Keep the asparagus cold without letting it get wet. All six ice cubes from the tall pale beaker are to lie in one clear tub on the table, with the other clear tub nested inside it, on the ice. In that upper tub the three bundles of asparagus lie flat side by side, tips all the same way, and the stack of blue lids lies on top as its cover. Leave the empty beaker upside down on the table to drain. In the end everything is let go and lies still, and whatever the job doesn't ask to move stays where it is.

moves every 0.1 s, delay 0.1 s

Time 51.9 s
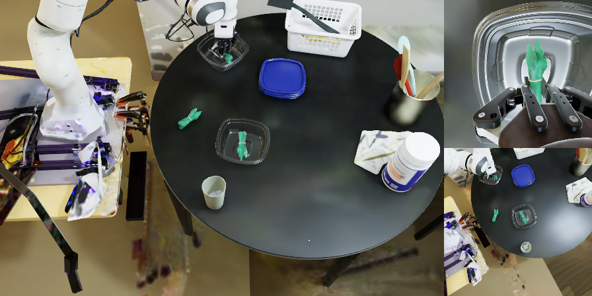C559 R506806538501600498573501568023e431663492

R502502505
R502502506
R502502506
R502502505
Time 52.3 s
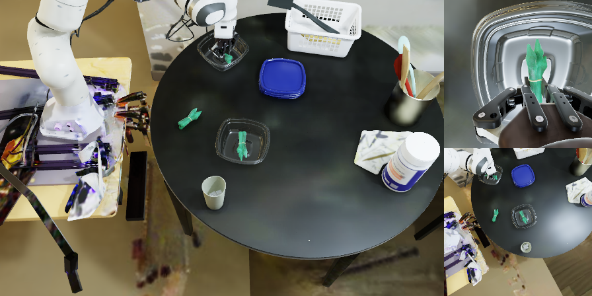C559 R506806538500600498574501567023e431663493

R503502504
R503501503
R504501502
R503501502
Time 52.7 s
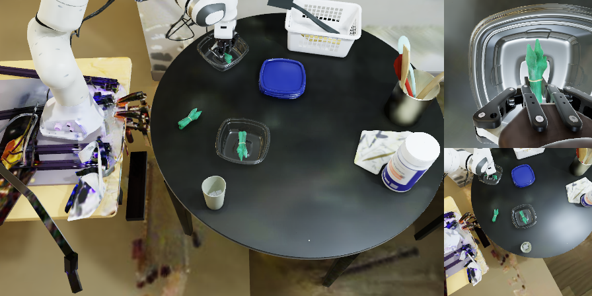C559 R506807539500600499575500566023e431664493

hold
hold
hold
hold
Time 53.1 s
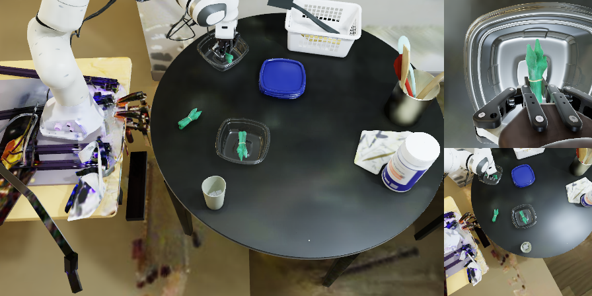C559 R507807539500600500574500567023e432664493

R499499499
R499499499
R499499499
R499499499
R499499499
R499499499
R499499499
R499499499
R499499499
R499499499
R499499499500500500516
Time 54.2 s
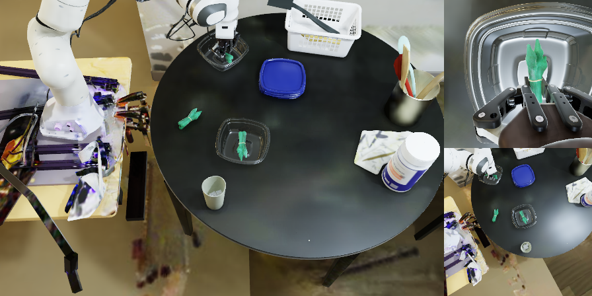C559 R507807539500600499574500567023e432665493

R499499499500500500516
R499499499500500500516
R499498499500500500509
R499490499
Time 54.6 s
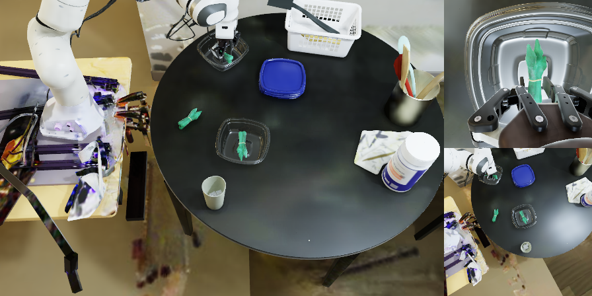C559 R506807539500600499574500567039e431664493

R499481499
R498460495500502500500
R495442490500505500500
R484442468500516501500
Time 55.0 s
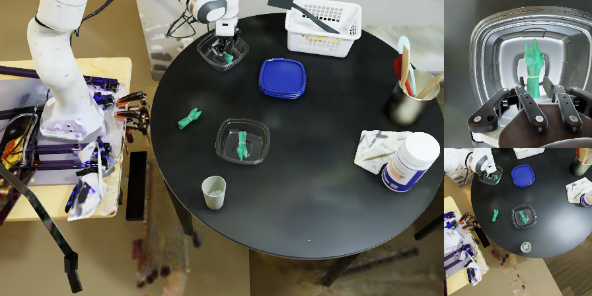C559 R507802539499600499575501567039e429662492

R473449445500527501500
R462467423499537501511
R455481411498542502511
R451491409498545502509
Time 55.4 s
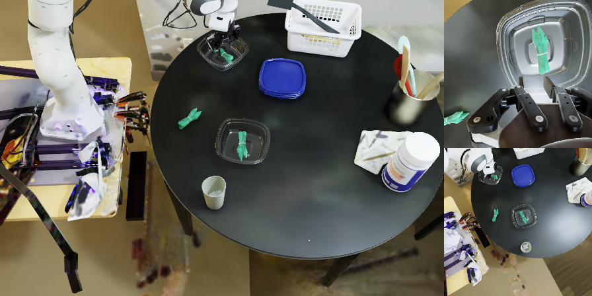C559 R501787522497600500591503542050e417651484

R451495411498547501500
R452499413498547500500
R454501415498547499500
R455503416497547498500
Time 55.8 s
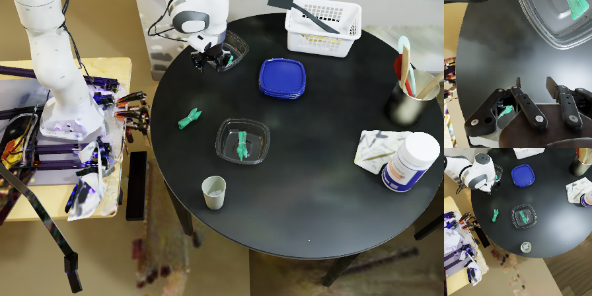C559 R488787495492600499600508498050e407645476

R457504417497548498500
R459504422497545498500
R462505426496543498500
R471503443497534498500
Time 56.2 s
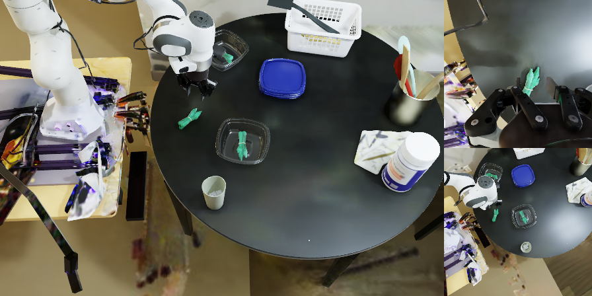C559 R478789473489599501591510459050e400642470

R479502458496525497500
R488501477497515497500
R494500489497509497500
R498500495497505497500
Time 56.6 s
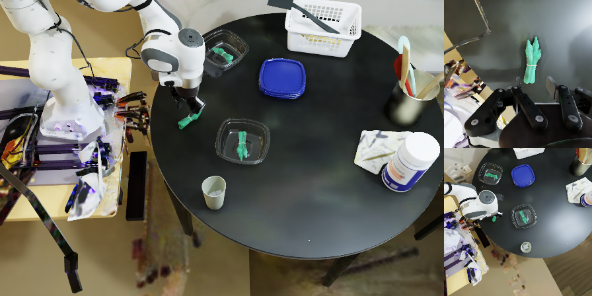C559 R471790461489599502578510439050e396641467

R500500496497503497500
R500500496497503497500
R500500496497502497500
R499499496497502497500
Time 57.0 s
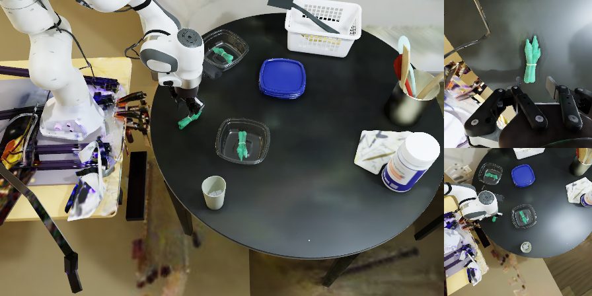C559 R471790461490599501577509436050e396641466

R499499497
R499499498
hold
hold
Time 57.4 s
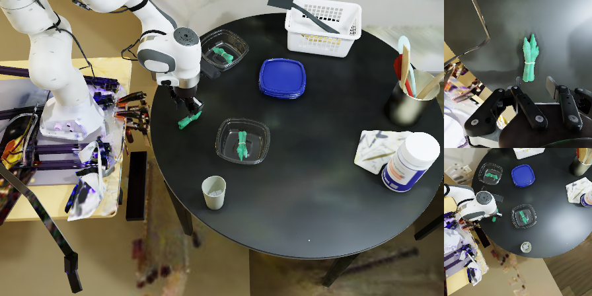C559 R471789460492600500576506435050e395640466

hold
hold
hold
R502510502
R504519504
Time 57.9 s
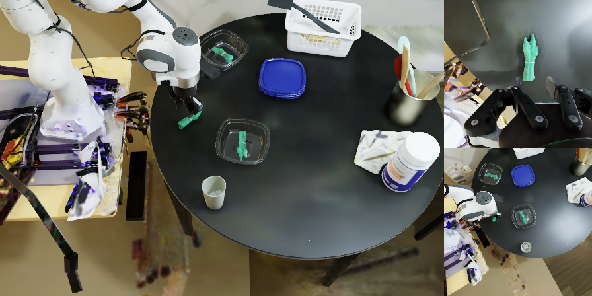C559 R471789460492600500576506435050e395641466

R504533506
R504545507
R503549507
R502549505
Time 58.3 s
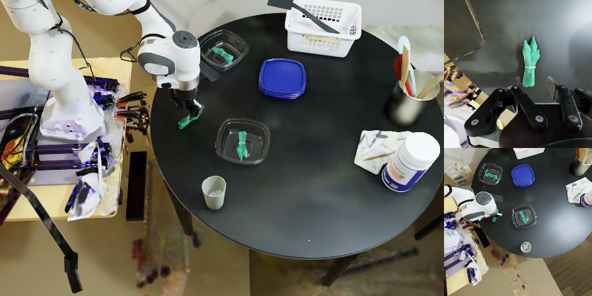C559 R471797462493600499576504435050e402642468

R503539503
R505530501
R507519500
R508512500
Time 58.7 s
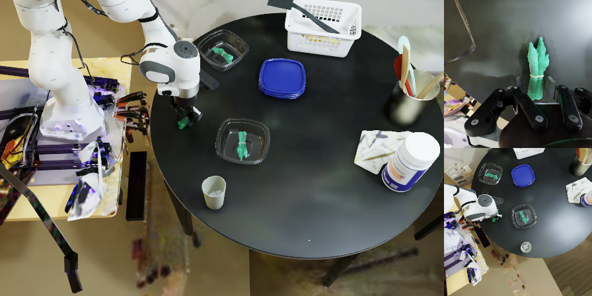C559 R470806462492600499575505434050e411646469

R507507500
R507505500
R506505500
R506505500
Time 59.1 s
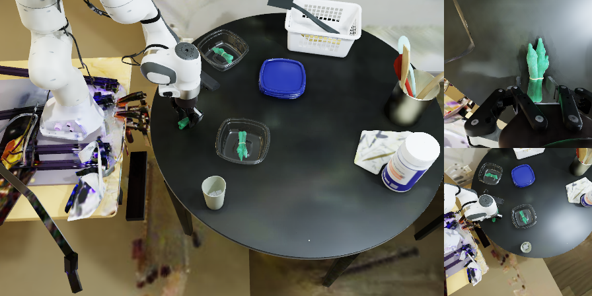C559 R471807462492600499575505434050e413646469

R505505500501499501460
R503505500501499501460
R501503501501499501460
R500501501500500501463
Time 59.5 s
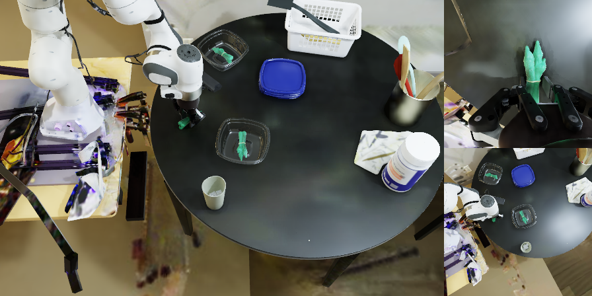C559 R472808462492600500576506435032e414647470

R499499501500500500472
R498499501500500500477
R498499501500500500478
R498499501500500500478
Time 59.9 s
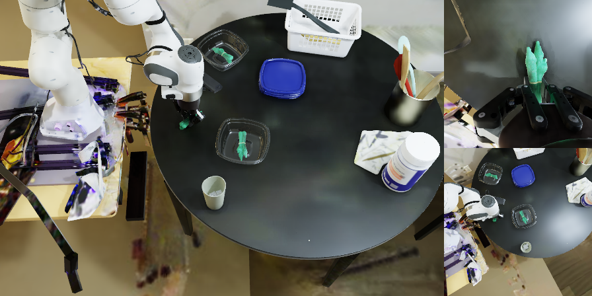C559 R472808462492600500576506435023e414647470

R498499501
R498499501
R498499501
R498499501
R498499501
R498499501
R498499501
R498499501
R498491500
R498483500
R499463502500499500490
R501444503500498500490
R508437519500489499490
R514437535501479498490
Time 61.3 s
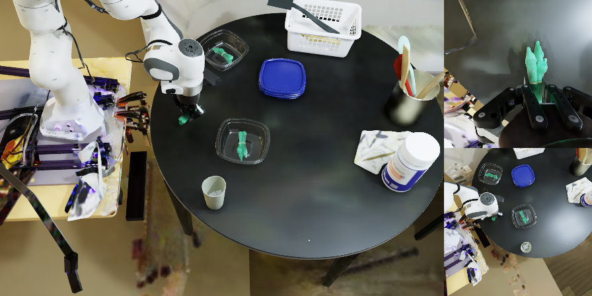C559 R473798465491600501579508439023e406644470

R521451554501469497490
R526466566501461497490
R529481571501456497490
R532490571501454498490
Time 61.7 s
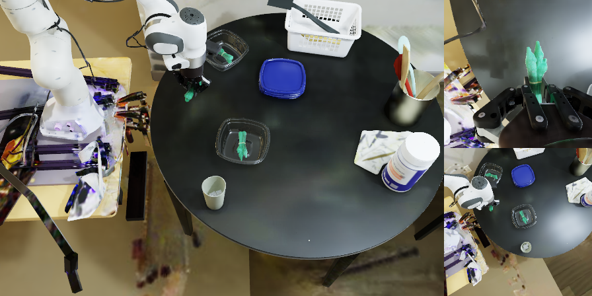C559 R478785485495600501595505470023e396641471

R535497570500453499490
R538502570500453499490
R541508571499453499490
R542511571499452499490
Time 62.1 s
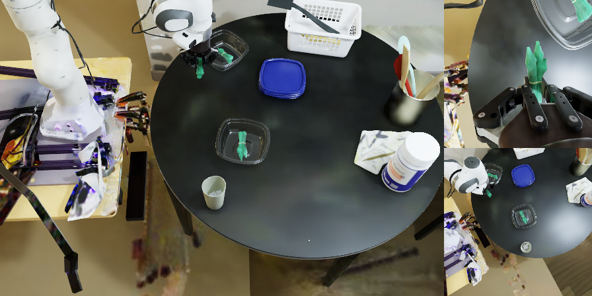C559 R484783505498600501599502511023e400642476

R541514568498455499490
R541515565498457499490
R535514549498466500490
R530513535498475500490
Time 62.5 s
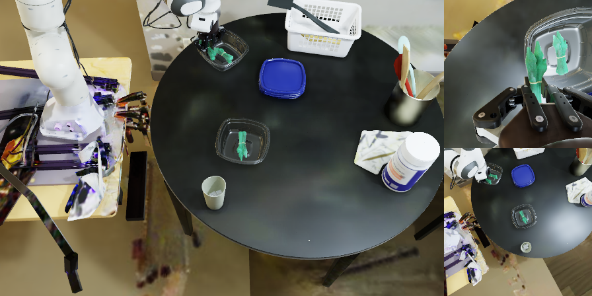C559 R493785529500600501582500557023e410647483

R524510517498485500490
R519507506498491500490
R515504500498495500490
R512502498498497500490
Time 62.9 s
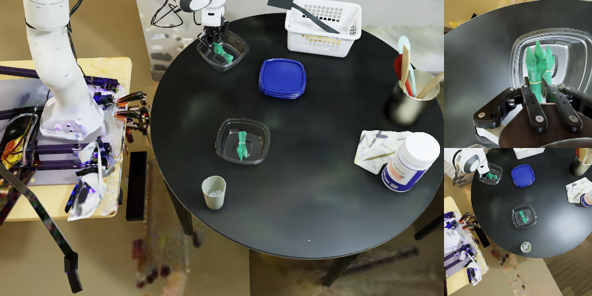C559 R496787534500600501575500566023e415650486

R511501497
R510502497
R509502497
R507503497
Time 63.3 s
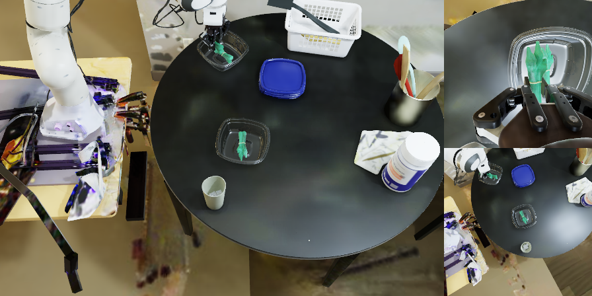C559 R497787534500600500574500567023e416651486

R505502497
R503501498
hold
hold
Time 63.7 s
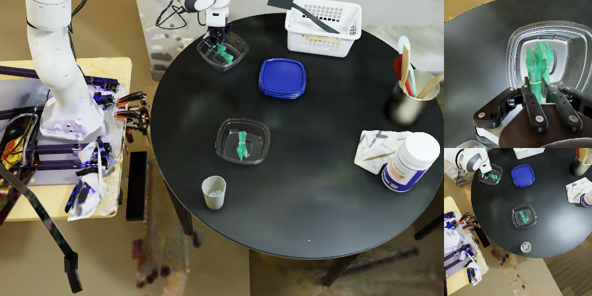C559 R499788533500600499574501567023e417652486

R498499501
R498499501
R498499500
R498499500
hold
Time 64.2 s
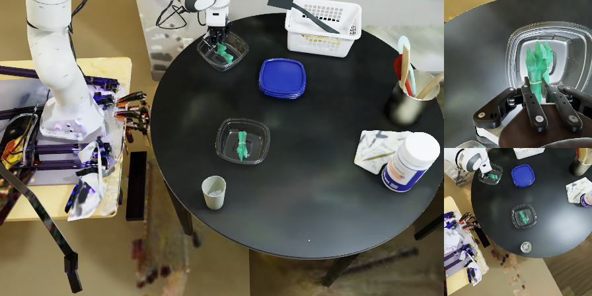C559 R499788534499600499574501567023e418652487

hold
R499499499
R499499499
R499499499
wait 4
R498506499
R498513499500499500490
R498524499
R500535501501498499490
R503541502
R505544503
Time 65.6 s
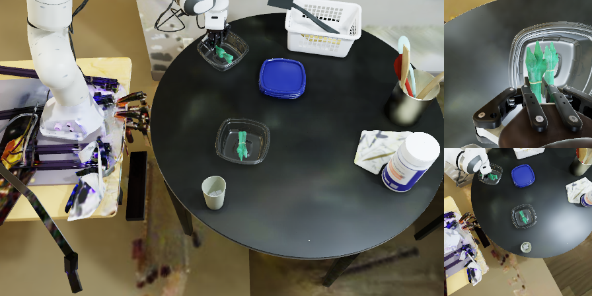C559 R497792533498600499573502568023e419653487

R506537503
R507529503
R508519502
R509511502
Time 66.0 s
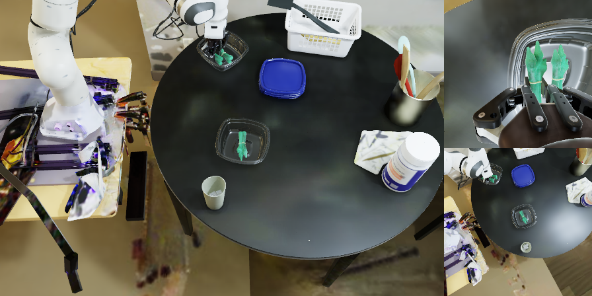C559 R496802533498600499573502569023e424656489

R510507502
R510506502
R510506502
R508506502
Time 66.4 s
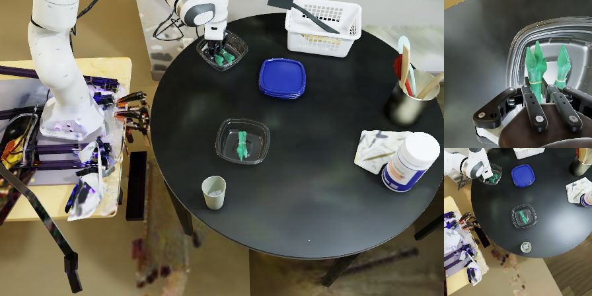C559 R497802533499600500573501569023e425657489

R506506502500500499514
R503504502500500500508
R501502502500500500508
hold
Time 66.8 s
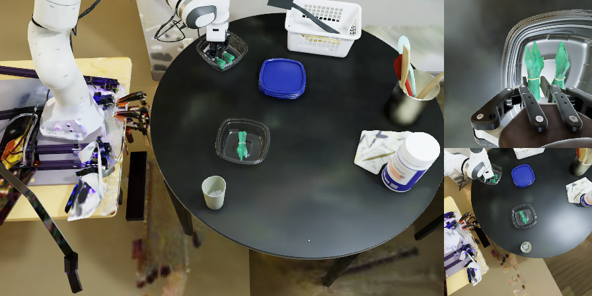C559 R498804533500600500573500569030e426658490

R499490501
R499481501
R500461492499494500500
R499443483499489501500
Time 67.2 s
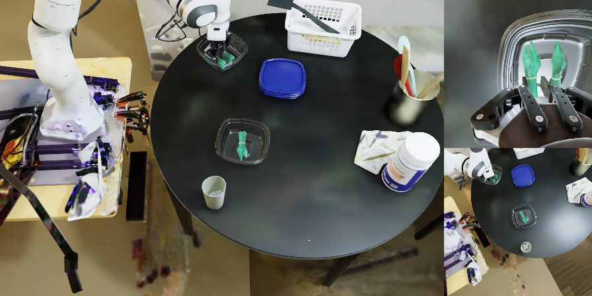C559 R500802534501600501572499570030e425657489

R502444460499474501500
R504453441499462502500
R504469426499454502520
R501482421499450503520
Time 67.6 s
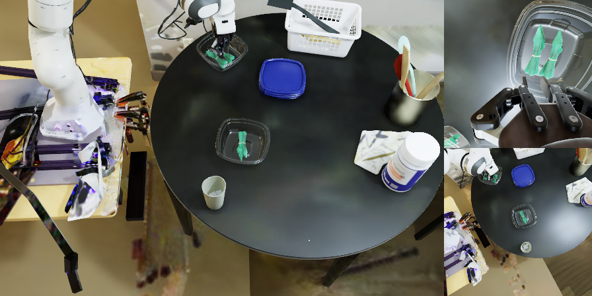C559 R506788522502600500546499589033e420652483

R499490422500448503517
R499491426500447503508
R500492429500446502500
R501492431500446502500
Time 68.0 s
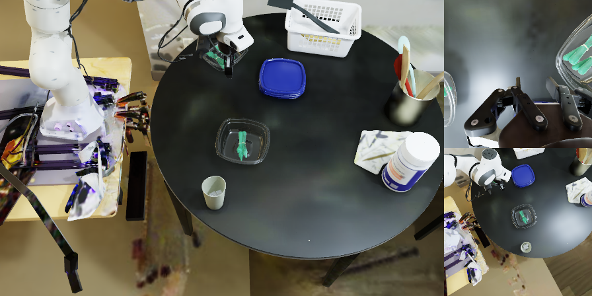C559 R510787501501600499501501600050e419650476

R502493432500446501500
R503495432500446501500
R505497433500446501500
R508499433501446500500
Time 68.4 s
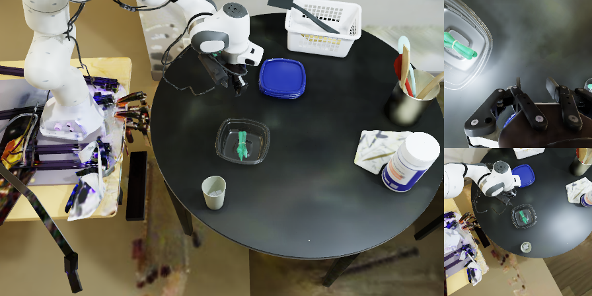C559 R514787476500600499442501582050e420650467

R511502434501446500500
R515505434501446500500
R517508438501448500500
R518509442501451500500
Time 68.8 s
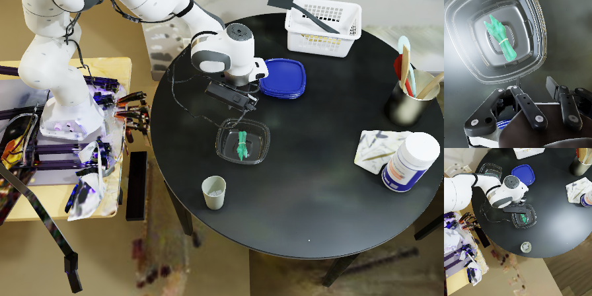C559 R517787454500600499408501539050e421651460

R515508457501462500500
R512506471502471501500
R508503488502483501500
R504500499502490501500
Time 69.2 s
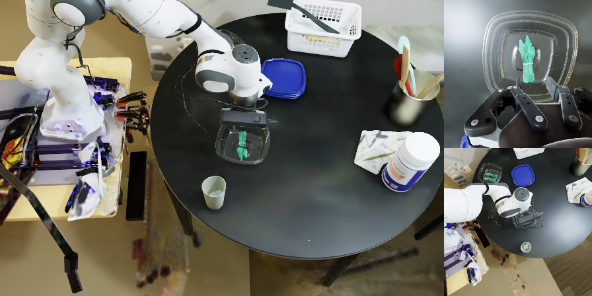C559 R520790441501600499400501507050e425654454

R501498503501495501500
R499497504501497501500
R498496503
R498497502
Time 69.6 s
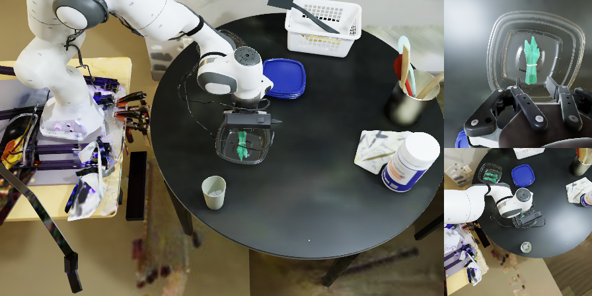C559 R521790441501600500400501504050e426655453

R497497500
R498497499
R498498499
R499498500
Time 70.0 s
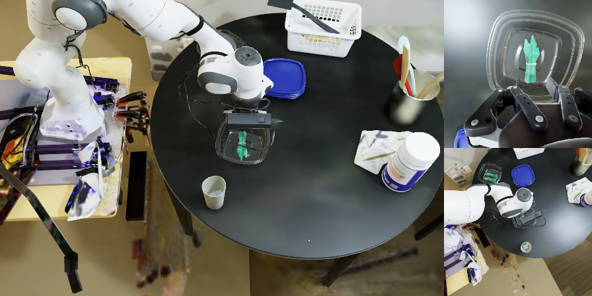C559 R521789441500600501400500503050e425655452

hold
hold
hold
hold
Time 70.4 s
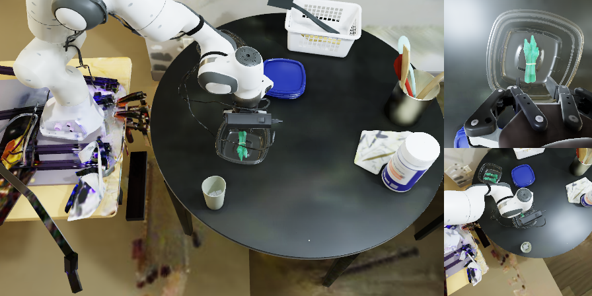C559 R521789441500600501400500503050e425655452

hold
R498508498
R497517495500499500500
R496531493500498500500
R496544491500497500500
R499549492
R501548494
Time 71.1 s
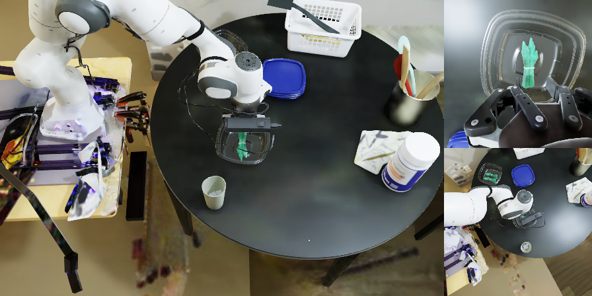C559 R519797440498600500400498500050e428658450

R503538496
R505528498
R507517498
R508510498499500497500
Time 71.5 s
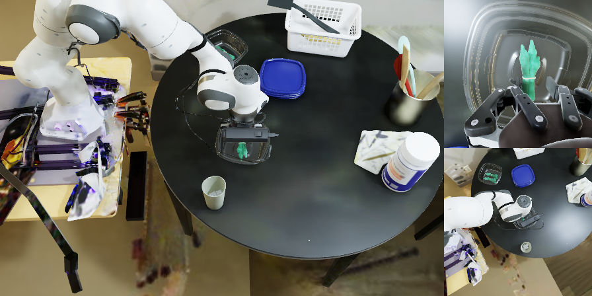C559 R518806439497600501400497500050e432662448

R508507498499500497500
R507506498
R506507498
R506507498
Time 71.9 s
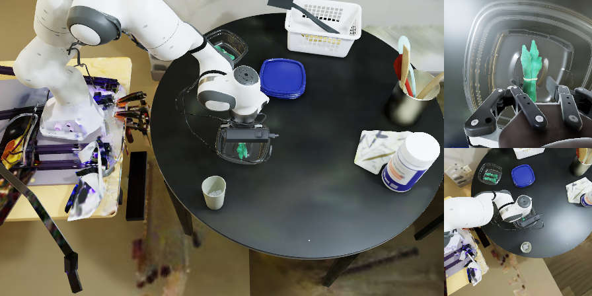C559 R518806439498600501400498499050e433662448

R504507499499500498460
R503505500500500499460
R502503501500500500460
R501500501500500500463
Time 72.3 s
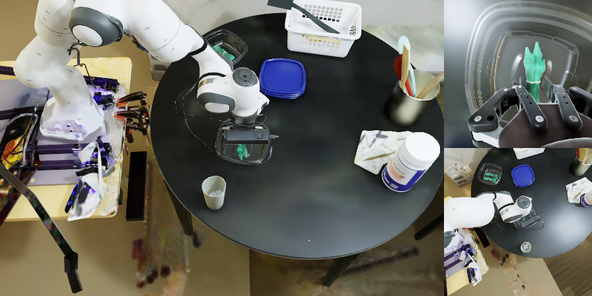C559 R519808439500600500400500499028e434663448

R501499500500501500472
R500499500500501500478
R500499500500501500478
R500499500500501500478
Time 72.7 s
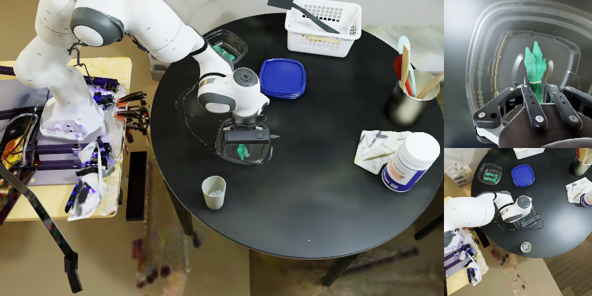C559 R520807439500600500400500499023e433663448

hold
R500491501
R499482501
R499462504500503500490
R496443507500504501490
R492438529501517501490
R488440549501529502490
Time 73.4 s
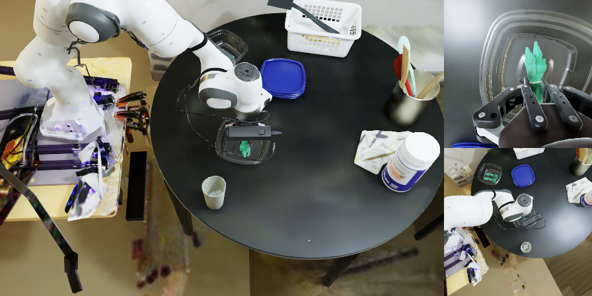C559 R522798439502600499400502504023e430659451

R483456569501540502490
R478472580501546502490
R476483582502549502490
R476489578501551502490
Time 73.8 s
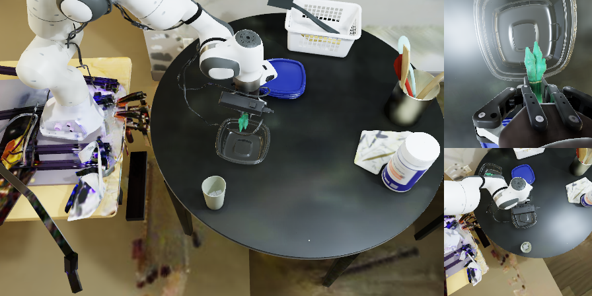C559 R522787462502600500410502544022e425654460

R477491573501552503490
R478491571501552503490
R479492571501552502490
R480492570500552502490
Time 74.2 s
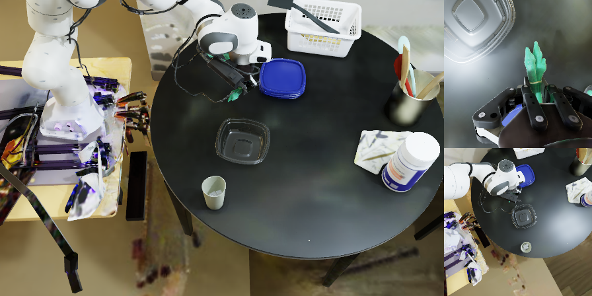C559 R520786486502600500444501583022e423652469

R481494570500553503490
R483495570500553503490
R486496570500553503490
R489499571501552503490
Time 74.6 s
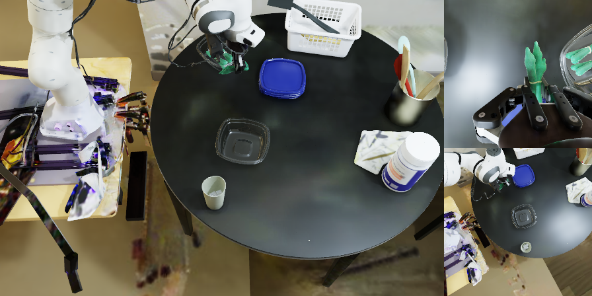C559 R516785509503600500493500600022e423653478

R490504572501552503490
R492507572501552503490
R493509568500550504490
R494510565500548504490
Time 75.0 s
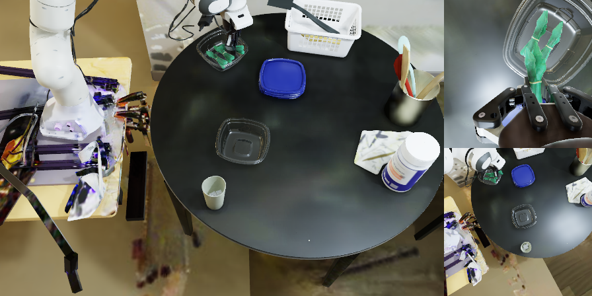C559 R513785533503600500543498590022e423655486

R496508549500538504490
R497507535500528504490
R499505516499518504490
R499503504499511504490
